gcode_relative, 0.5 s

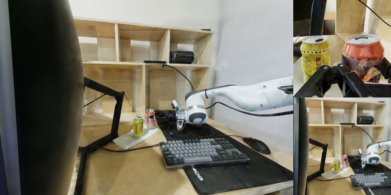R 750 242 107, 32 95 -2, 95 -32 -1, 55. Camera 128 381 338, 97 -16 -16, -16 -99 0

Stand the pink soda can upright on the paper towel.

G91 G1 X0.2 Y-0.2 Z-0.5 A0.3 B0.0 C-0.2 S14.7
